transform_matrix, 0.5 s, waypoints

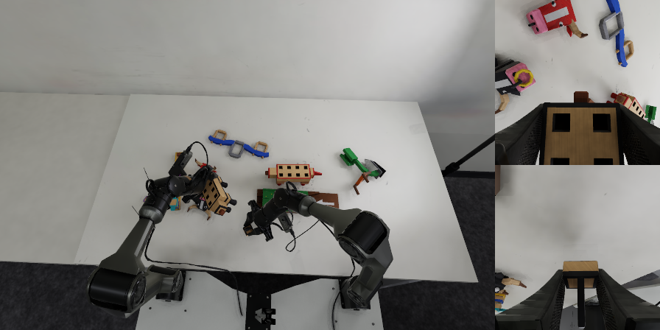R 181 44 52, -20 49 -85, -88 -46 -6, 30. L 301 189 166, 46 -35 -81, 58 -57 58, 63. Camera -81 34 996, 48 3 -88, 4 -100 -1
right matrix: 0.421 -0.885 -0.201 0.181 -0.736 -0.463 0.495 0.044 -0.530 -0.061 -0.846 0.052; gripper: 0.030
left matrix: 0.667 0.584 0.463 0.301 0.743 -0.570 -0.350 0.189 0.060 0.577 -0.814 0.166; gripper: 0.063

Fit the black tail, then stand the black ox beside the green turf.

right matrix: 0.856 -0.511 -0.076 0.201 -0.375 -0.716 0.589 0.023 -0.356 -0.476 -0.805 0.111; gripper: 0.000
left matrix: 0.887 0.022 0.462 0.295 0.248 -0.866 -0.435 0.140 0.391 0.500 -0.773 0.188; gripper: 0.022
